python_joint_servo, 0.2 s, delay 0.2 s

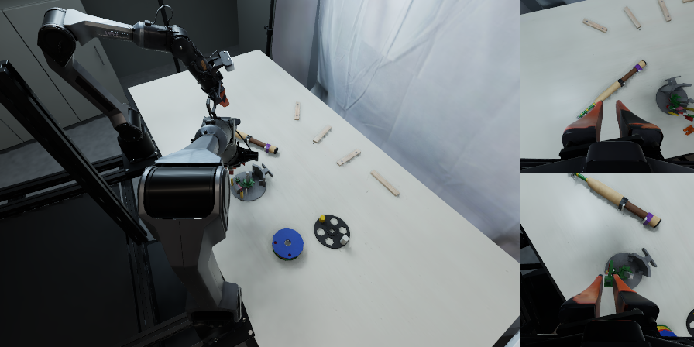R joints 58 96 -60 2 38 0, 199 21 116, 19 31 -93, 84 -55 -1, 12. L joints -5 75 -50 -2 45 2, 292 228 172, 42 -9 -90, -24 -97 -1, 18. Camera 14 -423 688, 33 51 -79, 84 -54 1
right.servo_j([1.017, 1.668, -1.049, 0.035, 0.667, -0.005])
right.gripper.move(0.012)
left.servo_j([-0.092, 1.317, -0.874, -0.028, 0.786, 0.027])
left.gripper.move(0.018)

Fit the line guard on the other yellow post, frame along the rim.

right.servo_j([1.030, 1.707, -1.008, 0.023, 0.596, 0.002])
right.gripper.move(0.000)
left.gripper.move(0.017)
